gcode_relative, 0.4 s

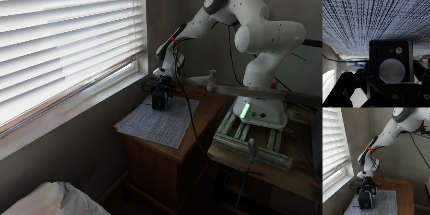R 475 -4 45, -27 86 -43, -95 -30 0, 77. Camera -48 865 685, 42 -71 -56, -86 -51 0

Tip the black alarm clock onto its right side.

G91 G1 X0.4 Y0.1 Z-0.2 A0.0 B0.0 C0.0 S86.8
